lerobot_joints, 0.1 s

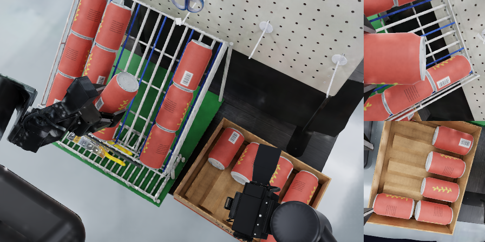R joints -57 -63 79 -117 -130 41 -70, 368 -225 228, 25 -6 -97, 17 -98 11, 77. L joints -41 71 -74 -137 74 22 50, 413 175 292, 80 -19 -57, -36 -92 -19, 64. Camera 140 -177 1111, 35 21 -91, 51 -86 0
{"right_j1.pos": -56.9, "right_j2.pos": -62.6, "right_j3.pos": 78.6, "right_j4.pos": -116.9, "right_j5.pos": -130.4, "right_j6.pos": 40.8, "right_j7.pos": -70.1, "right_grip.pos": 72, "left_j1.pos": -40.7, "left_j2.pos": 71.4, "left_j3.pos": -73.7, "left_j4.pos": -137.1, "left_j5.pos": 74.2, "left_j6.pos": 22.2, "left_j7.pos": 49.9, "left_grip.pos": 60}

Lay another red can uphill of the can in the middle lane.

{"right_j1.pos": -51.4, "right_j2.pos": -62.7, "right_j3.pos": 81.7, "right_j4.pos": -114.4, "right_j5.pos": -123.1, "right_j6.pos": 33.4, "right_j7.pos": -71.6, "right_grip.pos": 73, "left_j1.pos": -42.5, "left_j2.pos": 66.8, "left_j3.pos": -69.0, "left_j4.pos": -134.3, "left_j5.pos": 94.8, "left_j6.pos": 22.2, "left_j7.pos": 65.0, "left_grip.pos": 22}
